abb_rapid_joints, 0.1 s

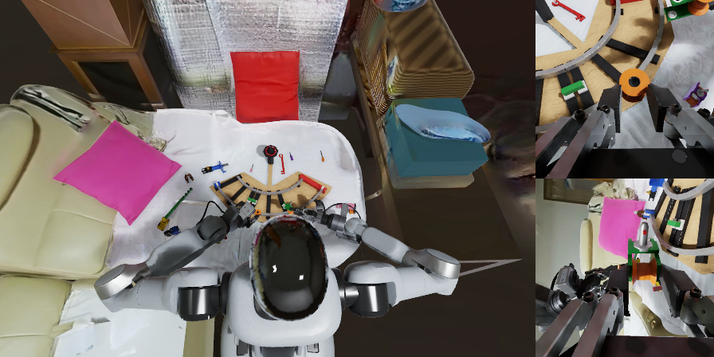R joints -44 31 -34 90 114 -20 -36, 394 -81 196, 38 91 -17, 4 -20 -98, 30. L joints 49 -30 20 -123 -46 33 -3, 383 78 193, 46 -55 -69, -76 -65 1, 26. Camera -80 34 1396, 47 -1 -88, -2 -100 -1
T_ROB_R: MoveAbsJ [-43.9,30.5,-34.3,89.6,114.4,-19.7,-36.1], vmax, fine, tool0;
T_ROB_R: g_MoveTo 29.9;
T_ROB_L: MoveAbsJ [49.2,-30.1,20.1,-122.8,-46.2,32.8,-3.1], vmax, fine, tool0;
T_ROB_L: g_MoveTo 26.0;

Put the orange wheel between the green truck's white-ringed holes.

T_ROB_R: MoveAbsJ [-44.1,33.8,-35.0,86.6,113.3,-22.3,-40.7], vmax, fine, tool0;
T_ROB_R: g_MoveTo 0.1;
T_ROB_L: MoveAbsJ [44.0,-32.4,22.3,-120.2,-43.1,34.4,4.0], vmax, fine, tool0;
T_ROB_L: g_MoveTo 0.0;
